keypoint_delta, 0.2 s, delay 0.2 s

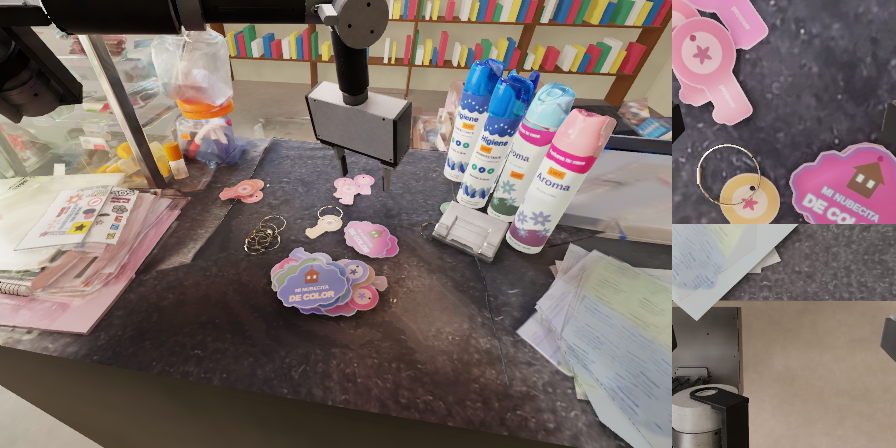R 513 48 25, 5 96 27, 99 -1 -15, 82. L 52 321 493, 15 96 23, 82 1 -57, 82. Base. Head 9 41. Camera 394, 0 66 75, 100 0 0

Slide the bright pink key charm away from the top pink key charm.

R500500500500500500500499500 L508530558511494517507496511 B500500500
